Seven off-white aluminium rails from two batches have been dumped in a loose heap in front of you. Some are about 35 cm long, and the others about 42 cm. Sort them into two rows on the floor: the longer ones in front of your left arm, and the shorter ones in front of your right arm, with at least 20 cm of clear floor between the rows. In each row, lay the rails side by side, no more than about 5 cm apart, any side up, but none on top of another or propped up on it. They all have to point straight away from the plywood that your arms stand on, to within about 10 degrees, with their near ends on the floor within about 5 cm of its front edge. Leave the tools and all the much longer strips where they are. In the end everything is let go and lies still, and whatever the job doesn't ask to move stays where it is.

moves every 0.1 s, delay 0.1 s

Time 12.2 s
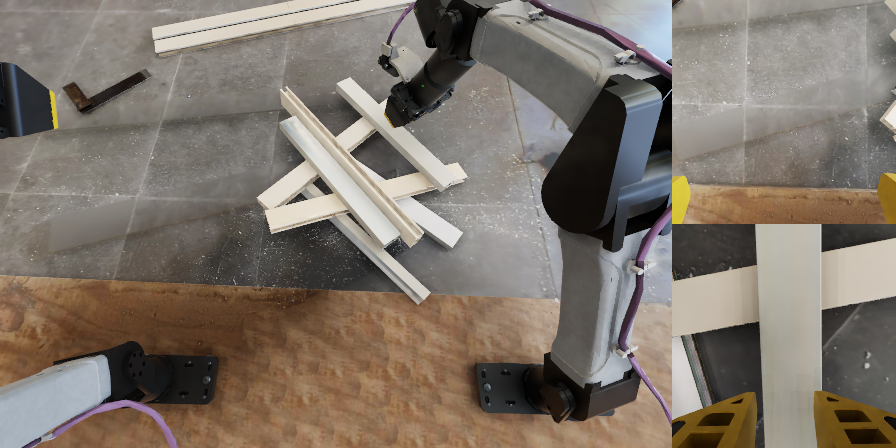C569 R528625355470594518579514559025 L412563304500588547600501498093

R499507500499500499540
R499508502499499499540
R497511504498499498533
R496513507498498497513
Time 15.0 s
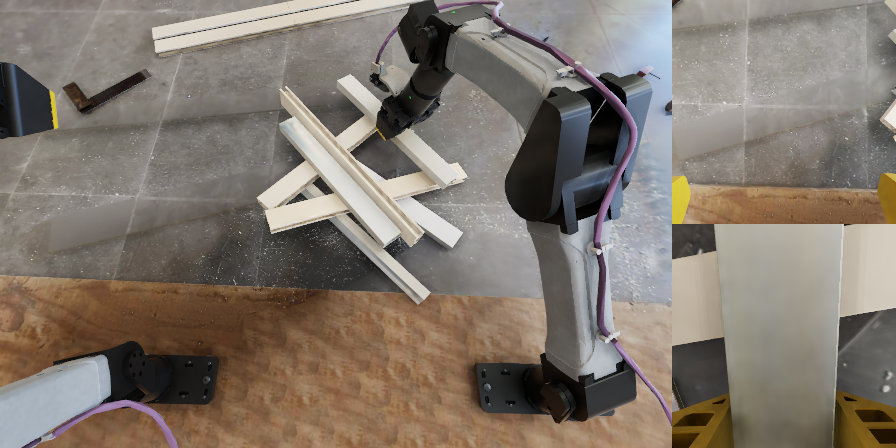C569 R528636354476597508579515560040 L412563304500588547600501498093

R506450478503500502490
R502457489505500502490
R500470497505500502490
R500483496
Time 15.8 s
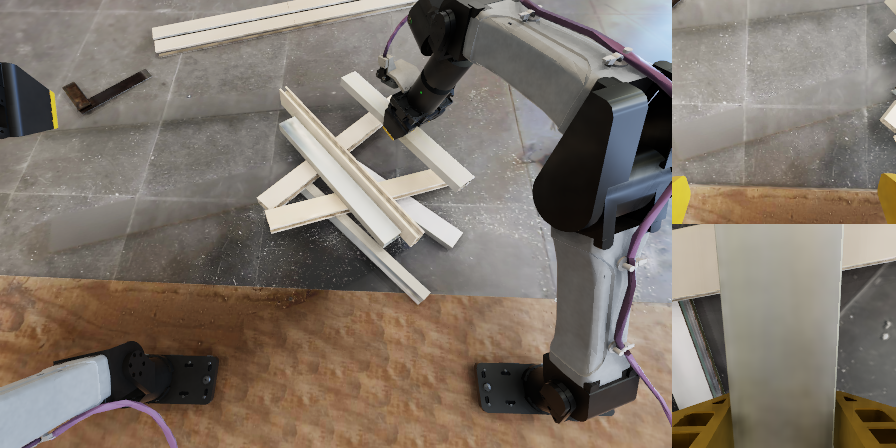C569 R530626349476597509579514560040 L412563304500588547600501498093

R499488501503500502490
R499495501
R499502501
R499505500
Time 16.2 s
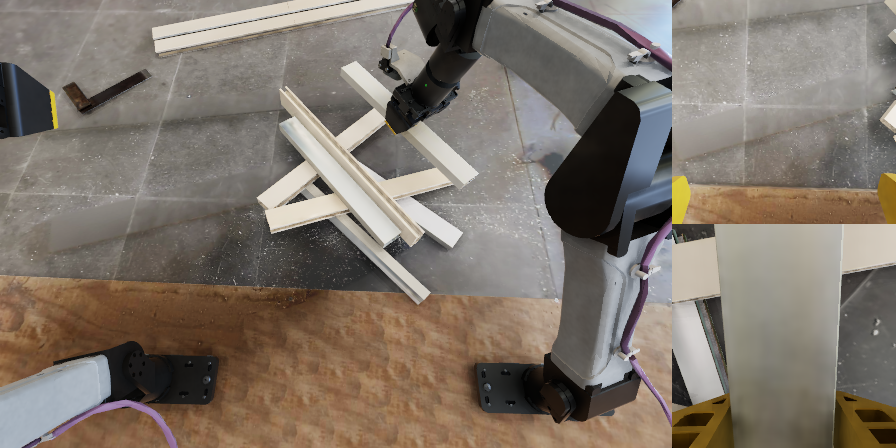C569 R530622348475596511579513560040 L412563304500588547600501498093

R499505500
R499504500
R499504501
R499503501
R499503501
R499503501
R499503501
R499503501
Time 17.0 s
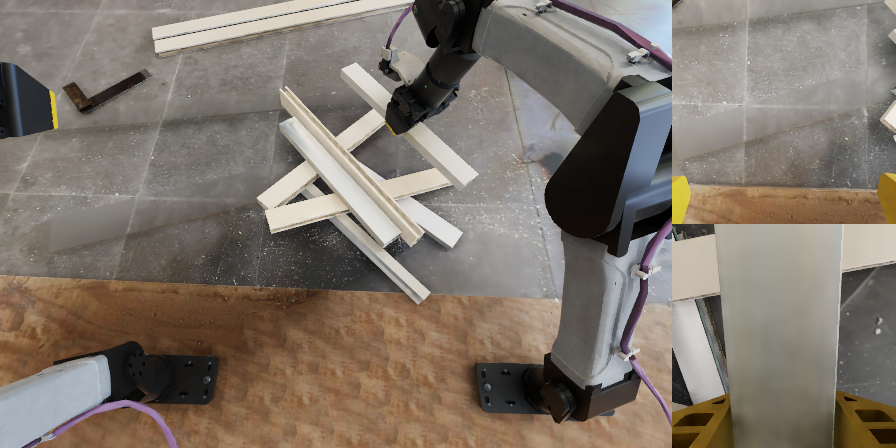C569 R530622348475596511579514560040 L412563304500588547600501498093

R500503501
R500503501
R500503501
R500503501
R500503501
R512505496499503499490
R524508490499505499490
R542508480500510498490
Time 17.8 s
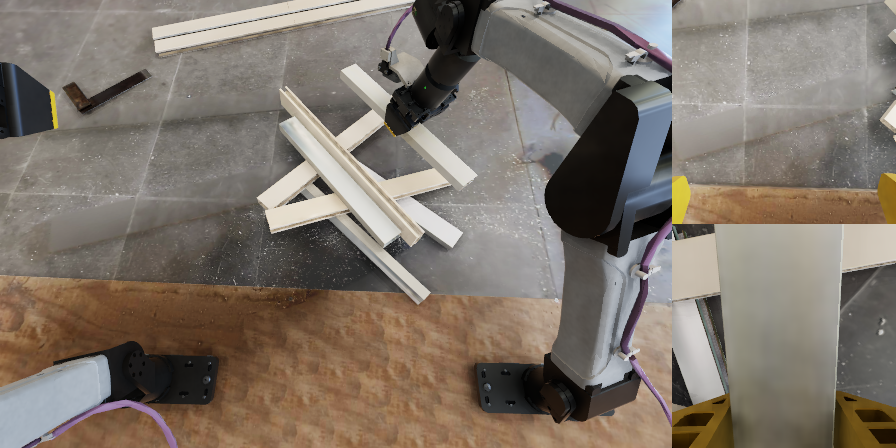C569 R530627346475597508579515560040 L412563304500588547600501498093

R556495479504514498490
R567480484510519498490 L513507504501498500500
R570474490514521497490 L527514508501496500500
R573481488513524495490 L547524514503491499489
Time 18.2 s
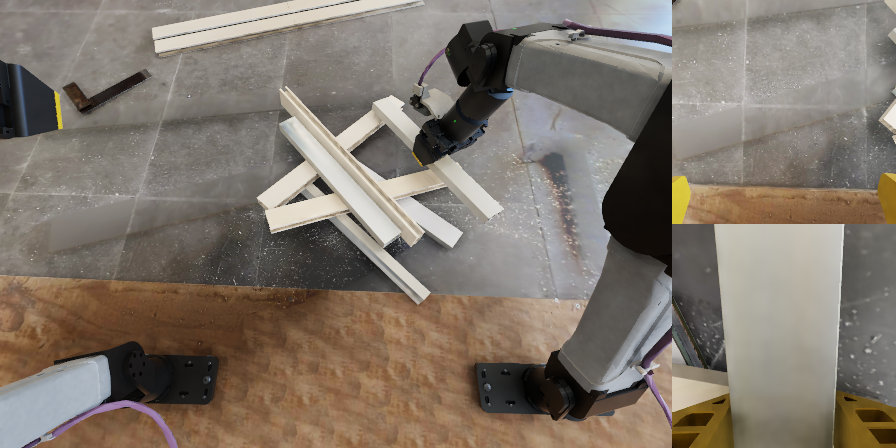C569 R547632335478597505585517549040 L414565305501589546600500498093

R574489484510525493490 L557524518506485499489
R576494482508525492490 L561524522510479500486
R576494480507525492490 L561523527512474499491
R577493480507525492490 L560527531512470499486
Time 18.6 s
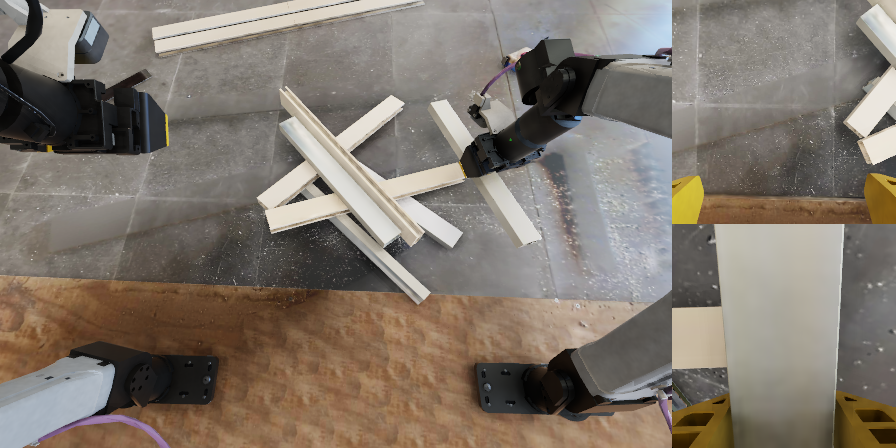C569 R572632326484598514596512526040 L439577308499589545600501502075

R578493478507524491490 L560532534511468499491
R574496479506522491490 L561533533511468499486
R569500479505519491490 L561531531512469499490
R555506484505513492490 L564524532514470499494
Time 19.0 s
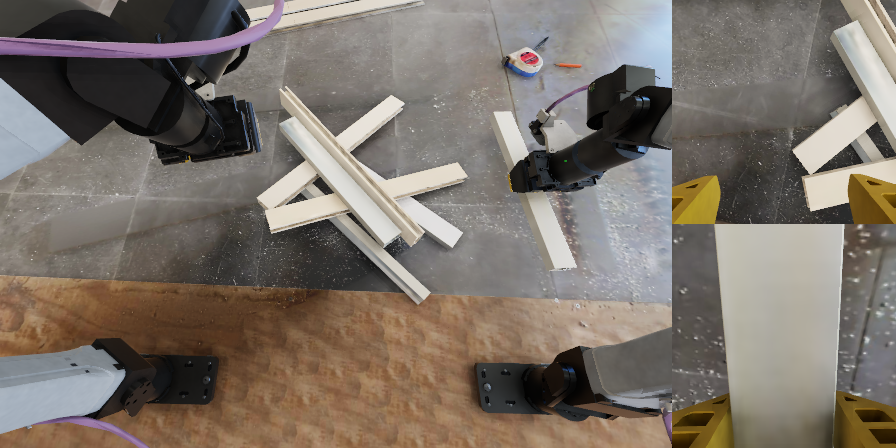C569 R594635318491598519600508502040 L462592316486588545597504524057

R544512488504508492490 L566520533516471498500
R530513495504503493490 L565522532515473498500
R522515500504501493490 L561527528512474500500
R516516501503500494490 L550533525509477502500
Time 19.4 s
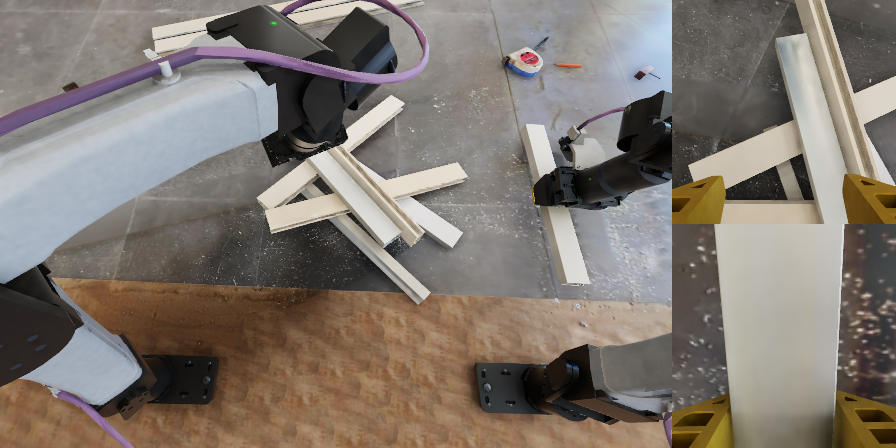C569 R603639315495597523600506496040 L488603327479584551589496545056

R512520499501500495490 L538537521506480504500
R510518498499501496490 L516533513504485506500
R510515499499501496490 L502525509502489507500
R510510499500501496490 L491511502501493508500
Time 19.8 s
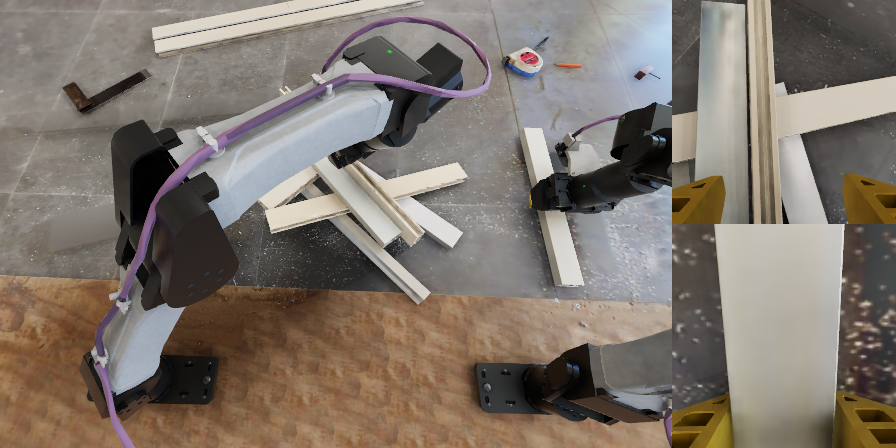C569 R604644315496597524600505497040 L502615334473582551582492557056

R509506498500502496490 L490501500502496507500
R508504496499502496490 L489498498501498507500
R508504496498502497490 L489498498500499508500
R508504495498502497490 L489498497500499508500
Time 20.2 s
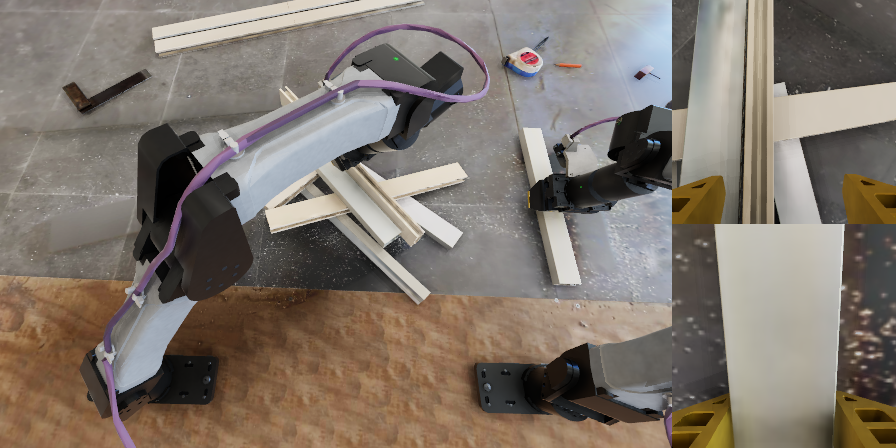C569 R604645316496597525600505497040 L502617335471581550580491559056

R508504495498502497490 L489498497500499508500
R507503496498502497490 L491500497500499507500
R505503496498501498490 L494502498499500505500
R503502498 L497503498499500503500
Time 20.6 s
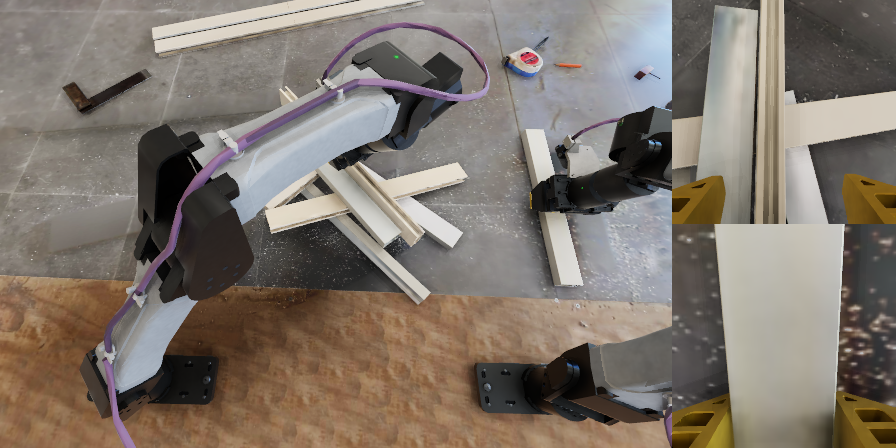C569 R606645315498597524600503496040 L500616335466580550580495560056

R501501498 L499502499
R501501499
R502501498
R501501498
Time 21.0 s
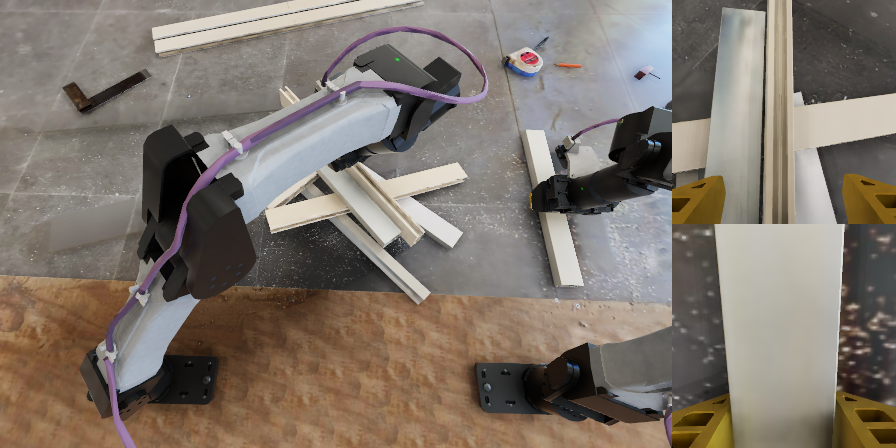C569 R606645315498597524600503496040 L499617335465579550580497560056

R501501498
R502501498
R501503499499500500514 L501507499500500501500
R500504500499500500513 L500514498499500502500
R500498500499500500511 L500520498498500503500
R500492499 L499525498497500504500
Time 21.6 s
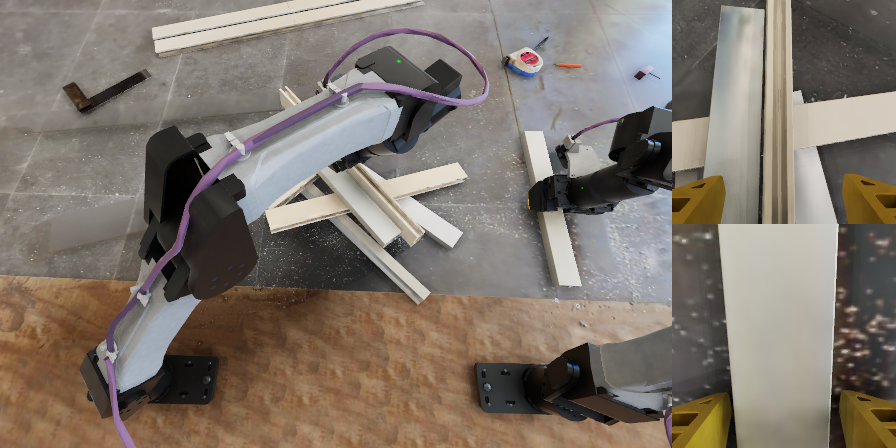C569 R606645315499597524600503496052 L499618334464579549580498560056

R500479498 L498524499497500504500
R500467499 L498519499498499503500
R500452500 L498512500
R500440501 L498507500
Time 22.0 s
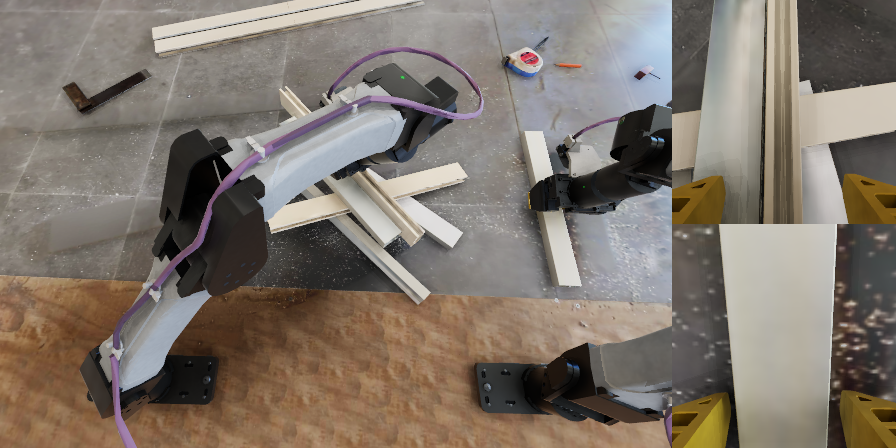C569 R606642315498597522600503496052 L499624334461579547580503560056

R503433507 L499504500500500500495
R504432511 L499503500500500500495
R504442510 L499503500500500500488
R501452504497500502500 L499503500500500500490
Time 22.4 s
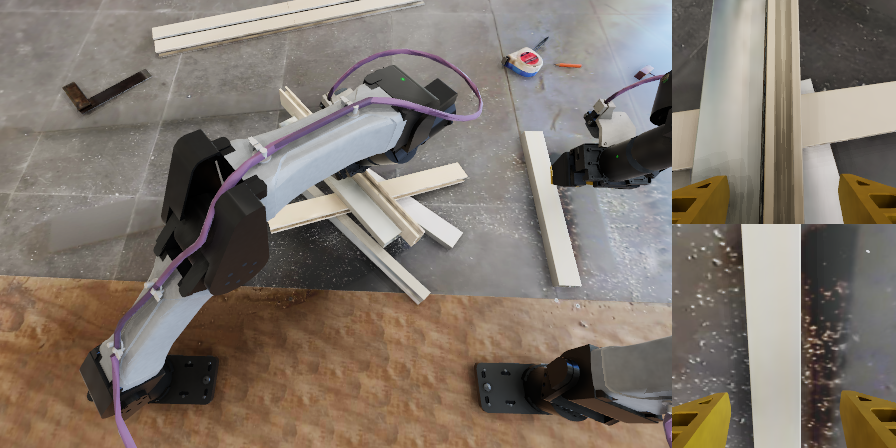C569 R609623323500596528600501496052 L499624334461579547580503560048

R497472494495500502500 L499503500500500500484
R495486489494500503500 L499502501501500500489
R495494488495500502500 L500500502501500499488
R496494491496500502500 L501498502501500499493
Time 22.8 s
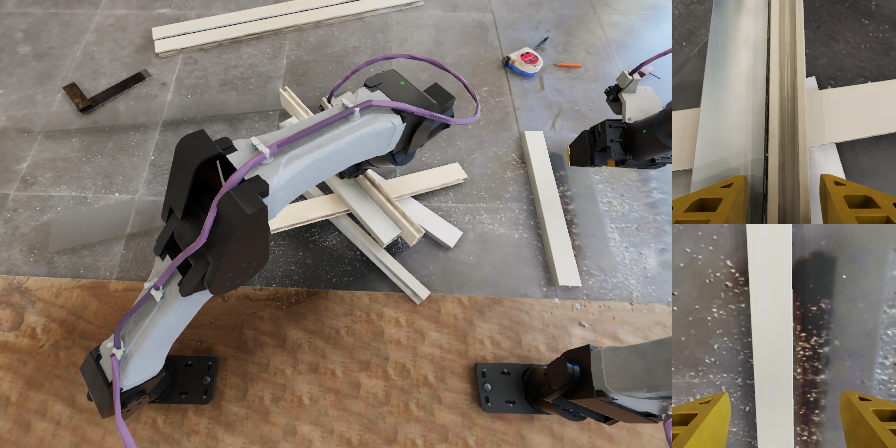C569 R609618323500597525600502496052 L498626333461579546580505560029

R497493495 L501495502501500499478
R498493495 L501495501501500499481
R499493497 L501490501501500499489
R499494499 L501486501501500499489
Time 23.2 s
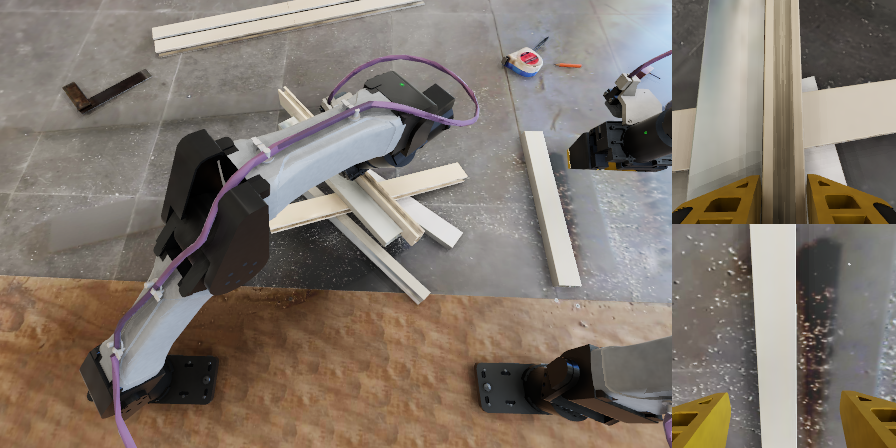C569 R609617321499597523600502495052 L498626334461579547580504560019

R499496500 L496474497501500499489
R499497501 L492462494
R500498501 L484451487
R500498501 L477441482
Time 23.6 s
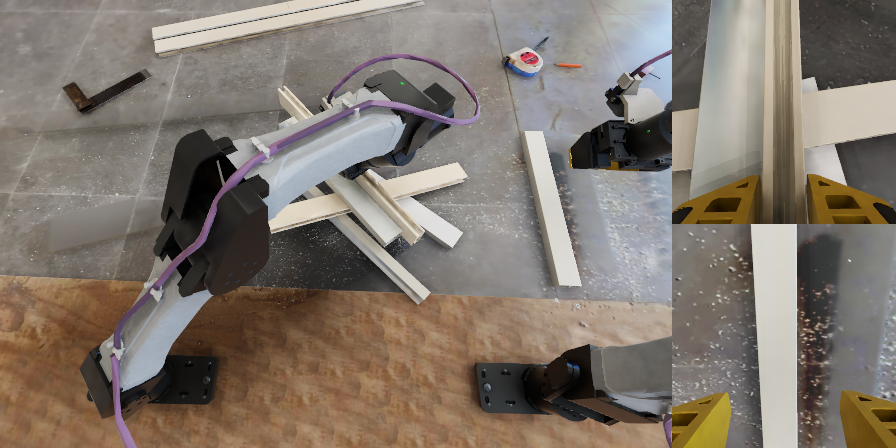C569 R609617321498597522600503495052 L498625333461579547580504560019

R500498501 L479447484
R500498501 L485461488
R500498501 L491478493
R500498501 L492490494498500502490
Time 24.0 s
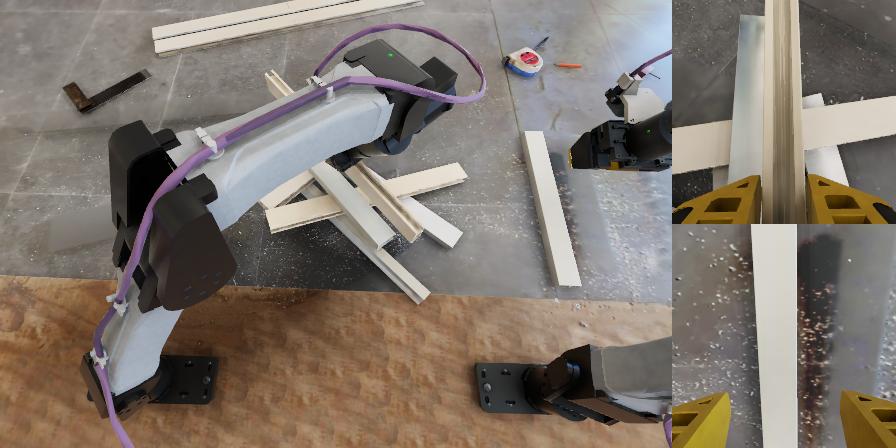C569 R609617321498597522600503495052 L495613331463579549580500560019

R500498501 L492491494498500502490
R500498501 L493491494
R500498501 L494491495
R500498501 L496491497
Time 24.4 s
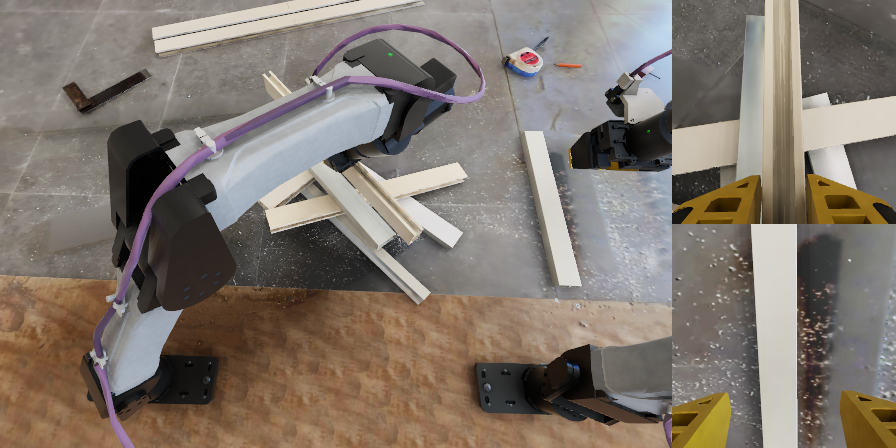C569 R609617321498597522600503495052 L494613329461579547580504560019

R500498501 L498491498
L499492499
L500494500
L500498501
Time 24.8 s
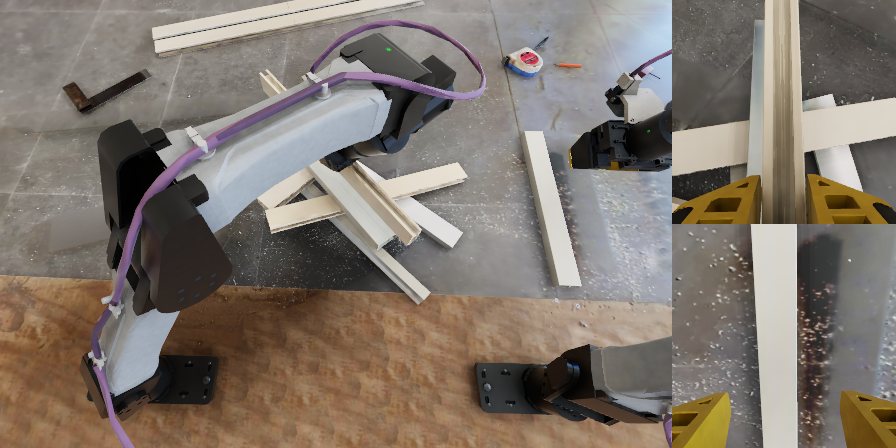C569 R609617321498597522600503495052 L493610329461579547580503560019

hold
L501503501
L501503501
L501502501
L501503501
L501502500
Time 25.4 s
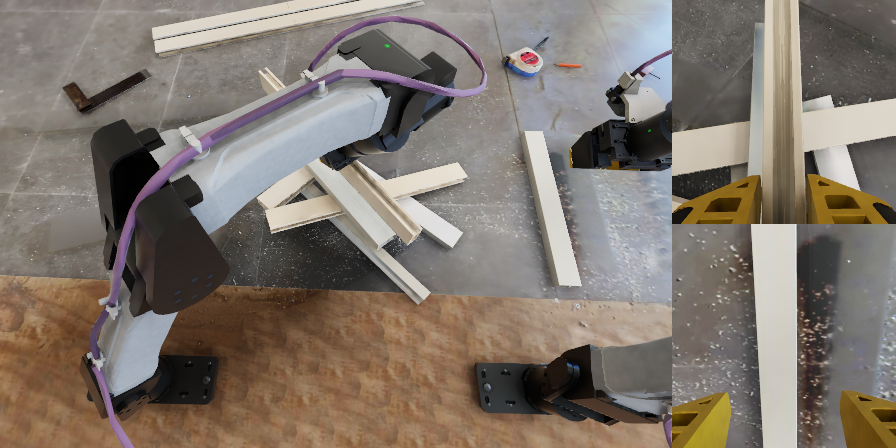C569 R609616321499597523600503495052 L493610329461579547580503560019

L501502500
L501502500
L501502501
L501502501
L501502500
L501502500
L501502500
R500502500 L486502502500502500490
R500503500 L472501503500505500490
R485503500499498501500 L452499505501510499490
R470502500499496501500 L441488514505513495490
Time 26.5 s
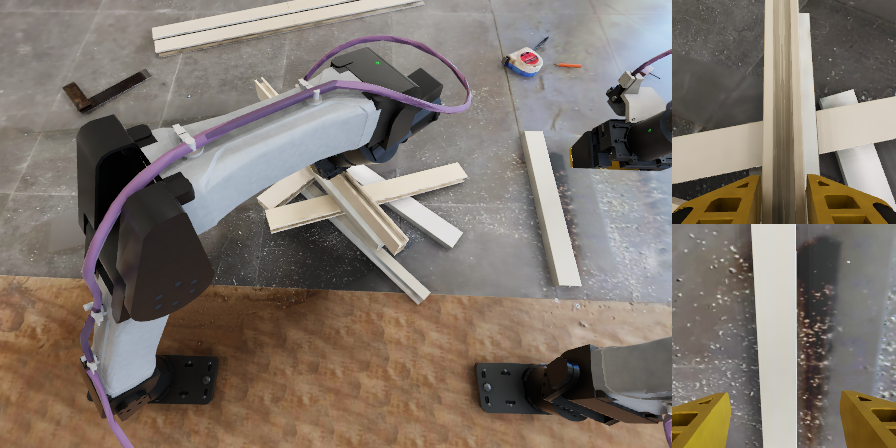C569 R609616321499597523600503495052 L487614326459579545581510558019

R446501500499493502506 L435483522508518492490
R427502498499490503506 L436484526509522491490
R417505496498489503507 L440489528509526492490
R417506496498490503505 L442492529508528493490
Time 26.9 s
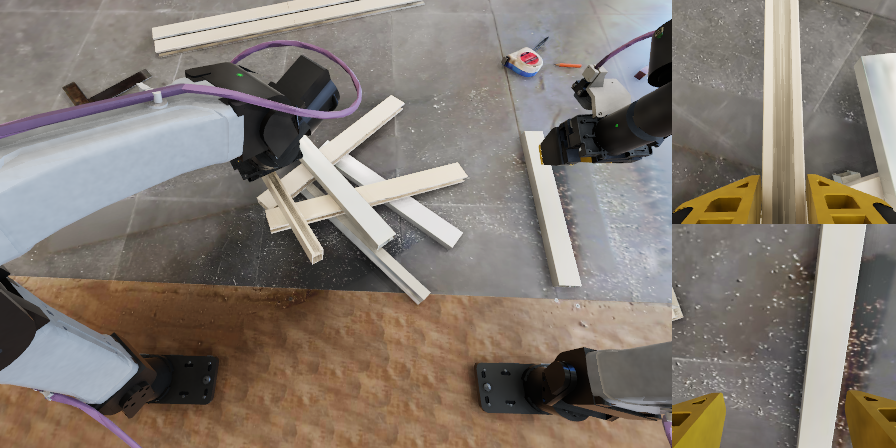C569 R588614323494597524599504510059 L454613326467581548588509547019

R418506497498490504508 L443492530509530493490
R420506497498490503505 L443489530510532493490
R421505498498490503508 L443489530511533494490
R421504500498490503506 L444488531512534495490
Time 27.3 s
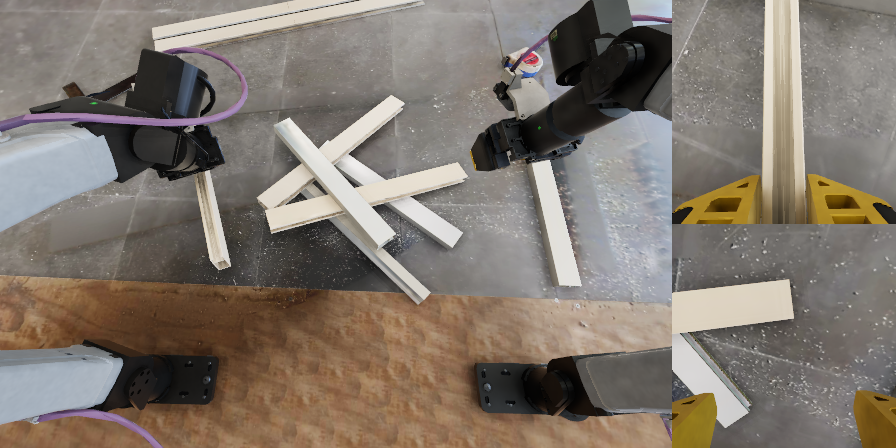C569 R560613321487597522596507528069 L427615328480584551595504531019

R420503504498490503506 L455504530512534495490
R420507505496490503500 L465520528513534496490
R420514501494489502500 L487533525512530497490
R420516499493489501500 L503542524511526497490
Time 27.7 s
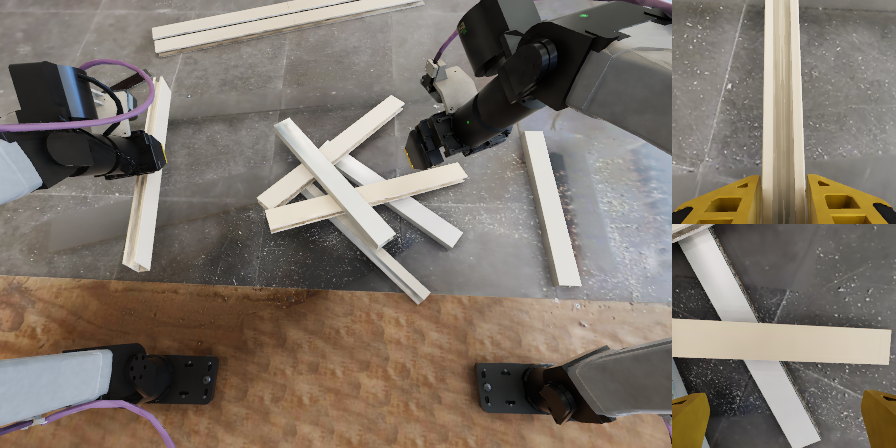C569 R536608323480595524590509542074 L408621329491584554599501515019

R420518498493489500500 L512534523512520498490
R420520499493490500500 L512522525514514498490
R429532498493491500500 L509512525515510498490
R438543498492492499500 L507512519512507498490
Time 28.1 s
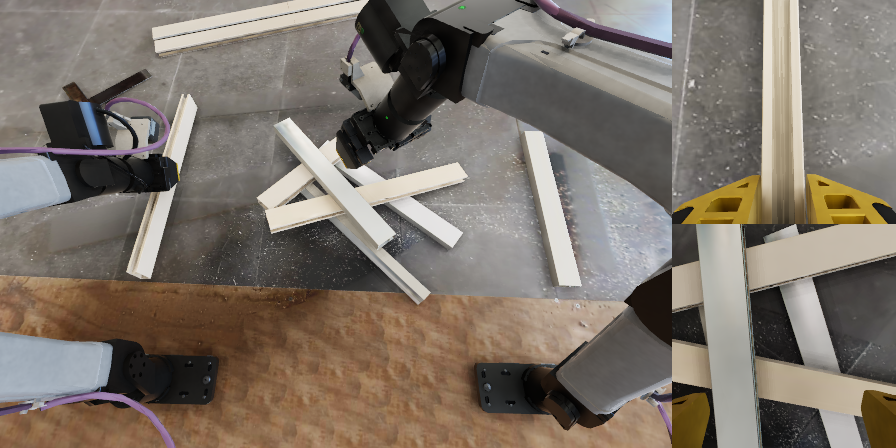C569 R505607324473594521581511557074 L409635331501583556600499499018

R458549497491496498500 L507511515509506498490
R471549498492498498500 L506511511507505498490
R485538496493500498500 L506508509506505498490
R491527498495501500500 L507506506505504497490
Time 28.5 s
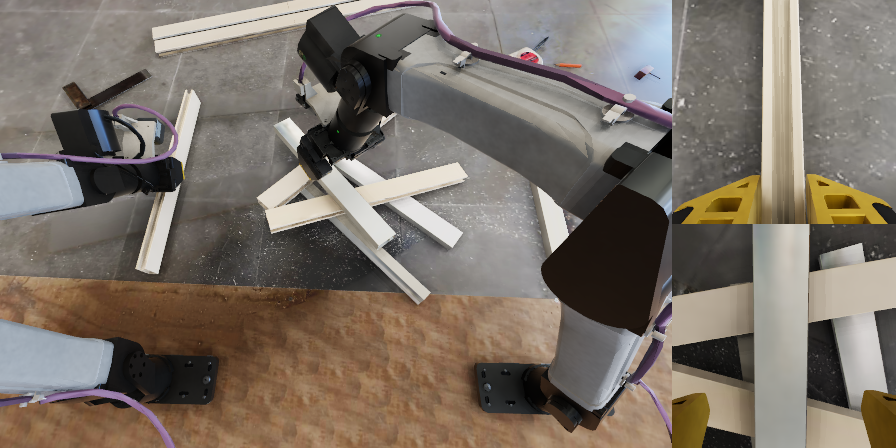C569 R495617324474595516579511560074 L409638334501580560600500498018

R492521500497501500500 L507505505504504497490
R492520500497501501500 L506505505503504497490
R492519500497501501500 L506504505503504497490
R492520500497500500500 L507504505503504497490
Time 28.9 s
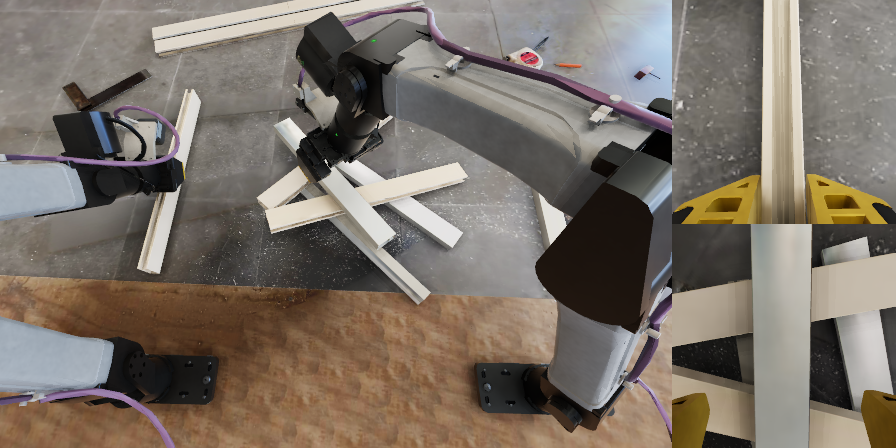C569 R495617324474595516579512560074 L409638334502579561600500497018

R493519499497500500500 L506503504503504498490
R495515498497500500500 L504502502502503499490
R496506499 L502501501
hold
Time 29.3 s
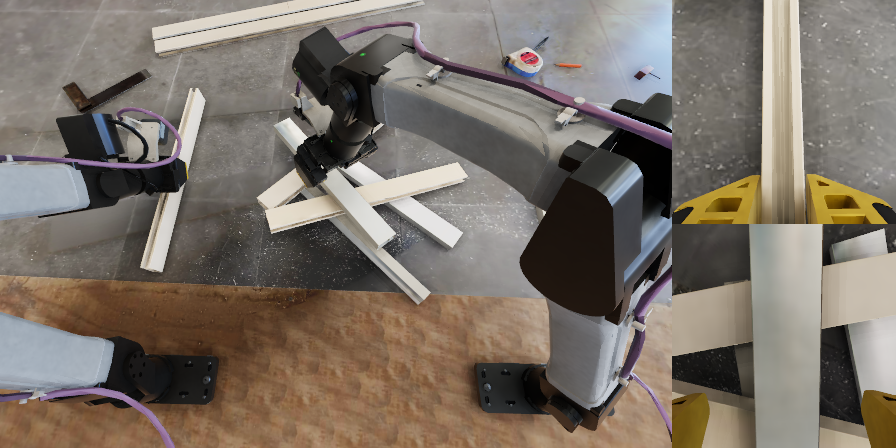C569 R493622324474596513580513559074 L411639335505579562600498495018

hold
hold
hold
hold
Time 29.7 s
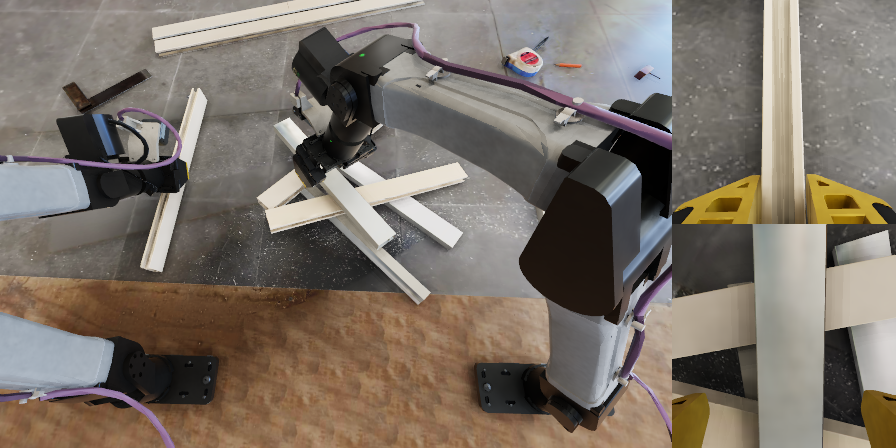C569 R493622324474596513580514559074 L411639335505578562600498494018

R502508499499500496500 L500500500500500500514
R503517498498500493500 L500500499500499500514
R504524497497500492500 L500494499500499500512
R507528495496500491500 L499486501
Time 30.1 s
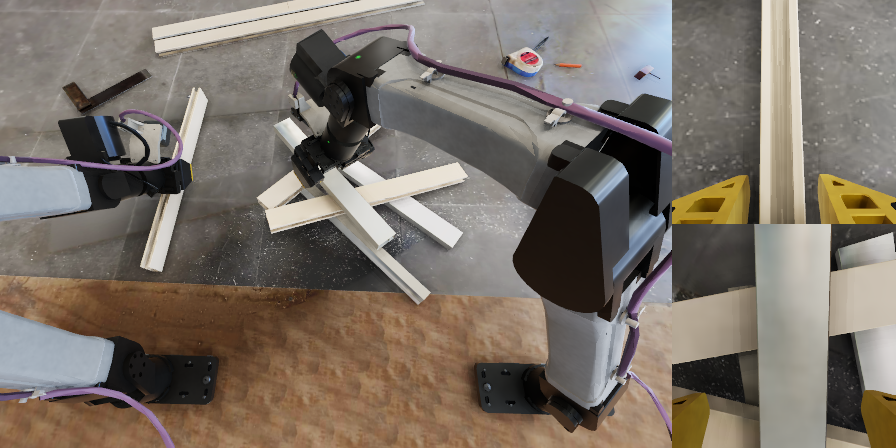C569 R492625324475596512579514559074 L411640334506579562600498493031

R509519496497500492500 L499471502
R509511498499501494500 L499459502
R509504499500501495495 L498434504
R509501499500501495495 L498414507503499501500
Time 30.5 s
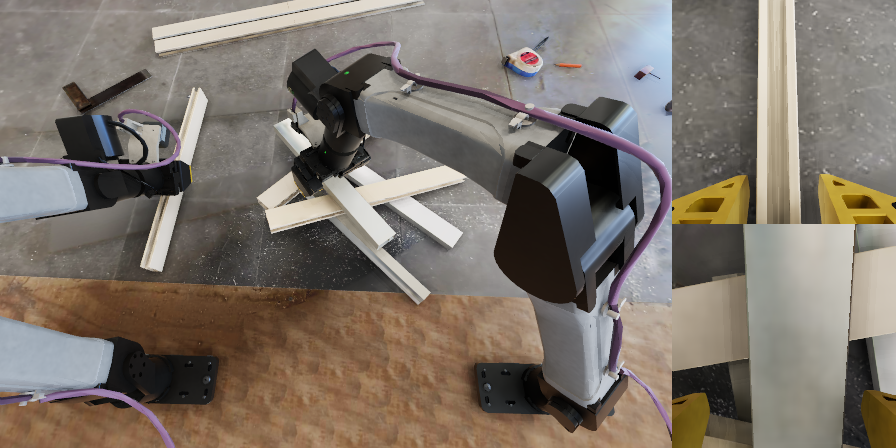C569 R492629323477597509579513559074 L411637333506580560600497493031

R509501499500501495487 L497421513
R509501500500501495490 L497441513
R507501500500500496484 L498467508495499499500
R506500499500500497489 L498481503493499499500
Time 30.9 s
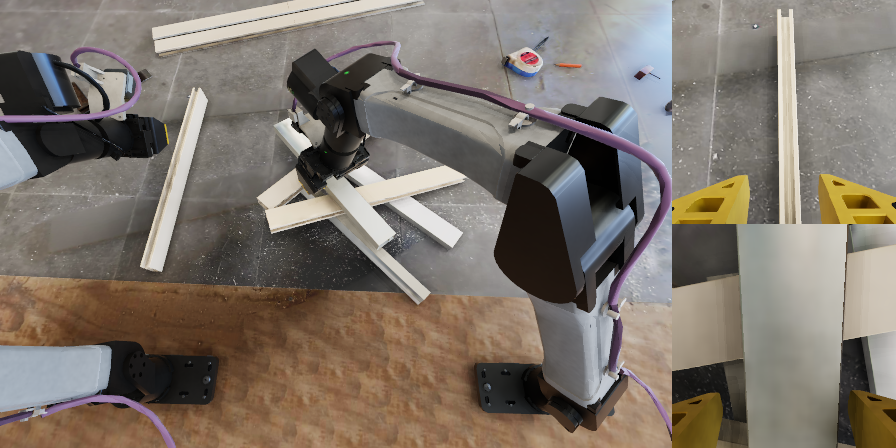C569 R492629323479597510580511559056 L410613341505575566600499493031

R504501499500500498468 L499490499494499499500
R503501499500500499473 L499493497495498499500
R502496499500500499485 L499493496497498500500
R502491498500500499484 L499491498
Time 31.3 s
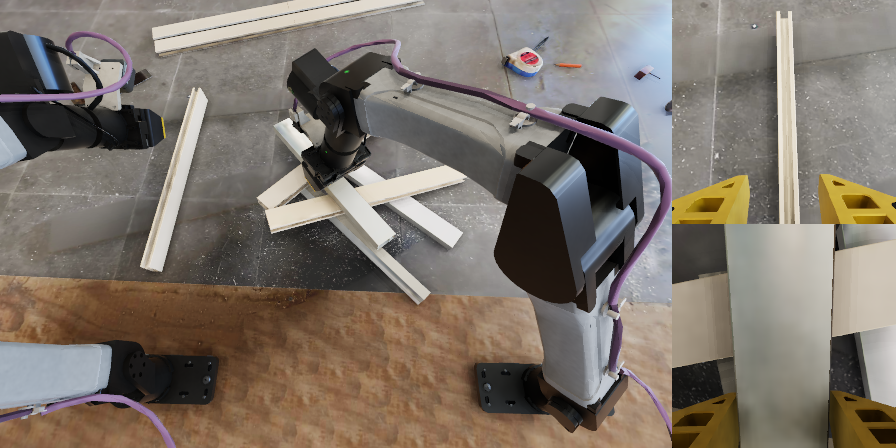C569 R493629323480597510580510559040 L410613341506578563600498493031

R505479494500500500484 L498490500
R507467491 L498490500
R512457484 L498490501
R517446478 L498492501
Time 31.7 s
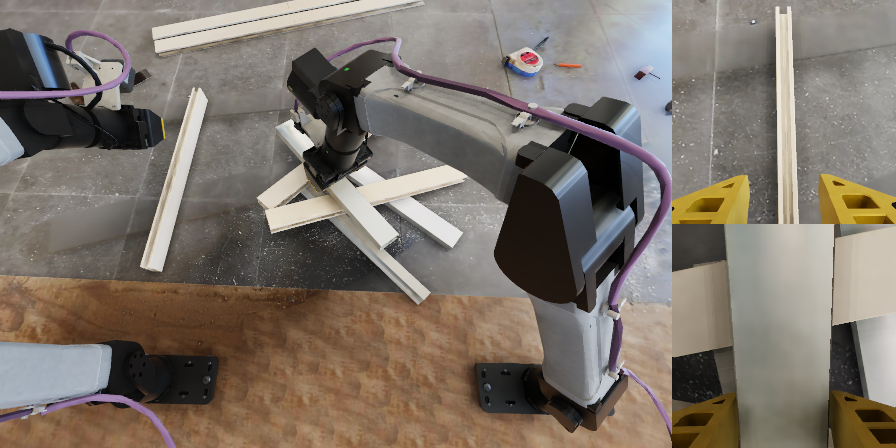C569 R495628321483598508581509559040 L410612341506578562600498493031

R513449482502500503490 L498495500
R508460489503500503490 L498496499
R504476494502500503490 L499496500
R503485495 L499496501
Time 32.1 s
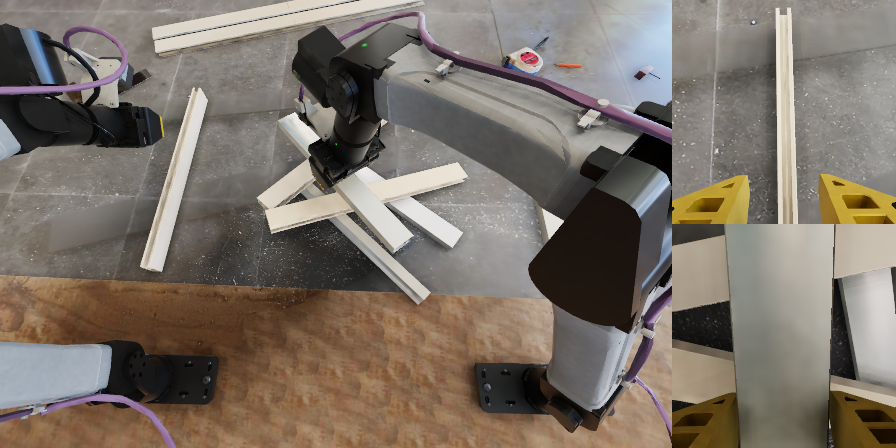C569 R498619318483598509580509559040 L410612341506579561600497493031

R502486496 L499495501
R501486497502500503490 L499495501
R501485498502500503490 L500495501
R499485499502500503490 L500495501
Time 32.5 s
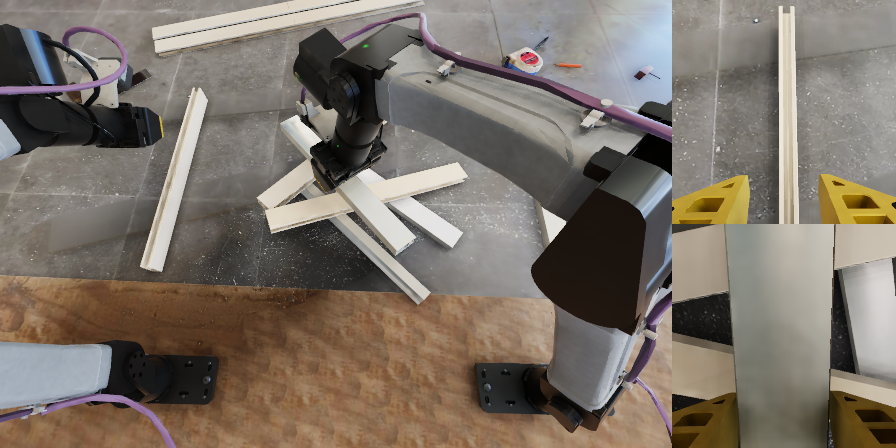C569 R499618317483598508581509559040 L410612341506579561600497494031

R498490500 L500496501
R499497500 L500497501
L500498501
R499502500
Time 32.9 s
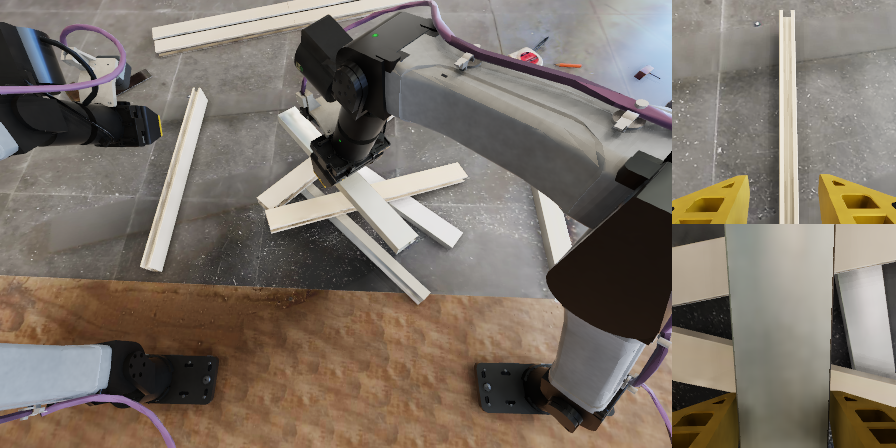C569 R499614317481598510580509559040 L410611341505579562600498494031

R499502500
R499502500
R499502500
R499502500
R499502500
R499502500
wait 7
R513504500500502500490
R527507499500505499490 L500500500
R549511497501509499490 L514501497499504500500
R563504502505513501490 L528502493497507500500
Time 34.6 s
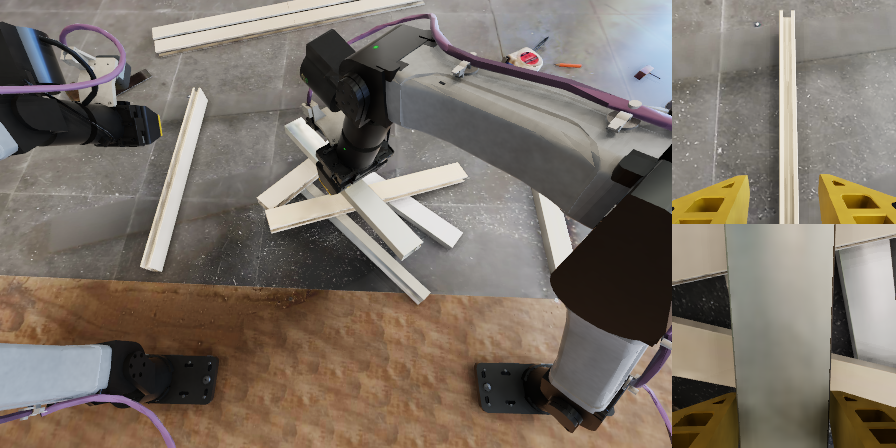C569 R505621313486599504582509556040 L410611341505578562600498494031

R571496509509517503490 L549504487494513500511
R572494514512519504490 L566508481490518501511
R572498514513519503490 L575513474486522502515
R575504512512520501490 L576515471484524503509
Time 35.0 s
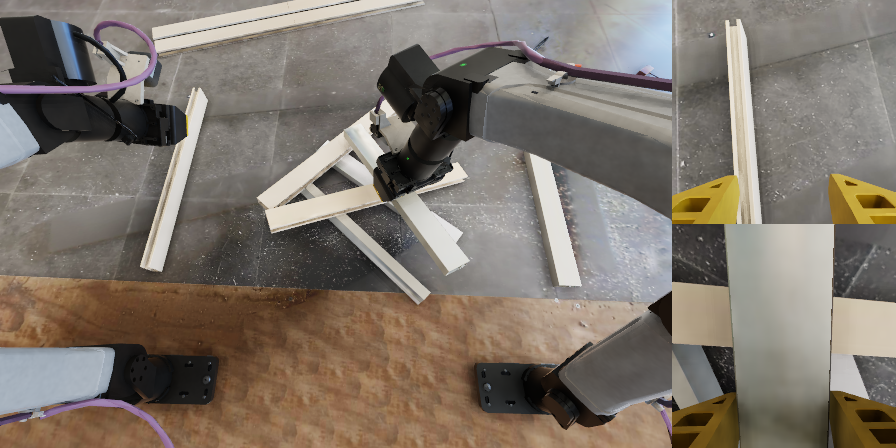C569 R530623313487599509592509539040 L429610340516580558597498477046

R576506511512520500490 L575516469483525505515
R577506511512520498490 L574519468482526507510
R578505511512518497490 L573526467480527509515
R580505511511517496490 L571533465478528512510
